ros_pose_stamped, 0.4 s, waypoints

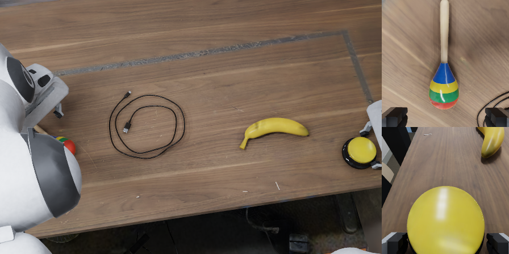R 393 -474 26, 0 53 -85, 100 0 -1, 77. L 555 340 113, -26 -23 -94, 67 -74 0, 75. Camera 27 65 1136, 41 -7 -91, -17 -99 0
right_pose: {position: {x: 0.3926, y: -0.4739, z: 0.0264}, orientation: {x: -0.681, y: -0.677, z: -0.194, w: 0.197}}
right_gripper: {position: 0.0769}
left_pose: {position: {x: 0.5548, y: 0.3399, z: 0.1134}, orientation: {x: 0.919, y: 0.354, z: -0.162, w: 0.060}}
left_gripper: {position: 0.0753}

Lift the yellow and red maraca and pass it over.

right_pose: {position: {x: 0.3946, y: -0.4762, z: 0.0489}, orientation: {x: -0.682, y: -0.677, z: -0.194, w: 0.197}}
right_gripper: {position: 0.0780}
left_pose: {position: {x: 0.5772, y: 0.3612, z: 0.0984}, orientation: {x: 0.921, y: 0.349, z: -0.163, w: 0.062}}
left_gripper: {position: 0.0692}
